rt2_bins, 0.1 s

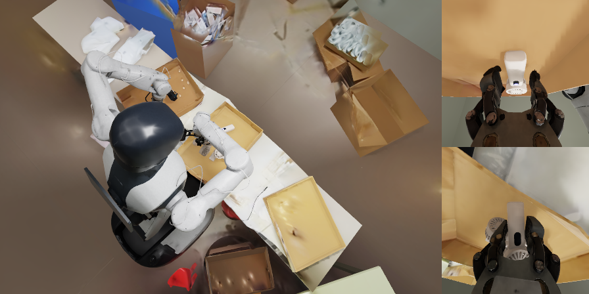R 294 61 49, -13 5 -99, 77 64 -7, 37. L 230 386 39, -36 6 -93, -16 -99 0, 55. Camera 72 -350 1423, 20 21 -96, 73 -68 0

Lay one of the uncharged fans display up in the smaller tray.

0 129 125 143 128 128 128 220 128 127 139 128 128 128 137
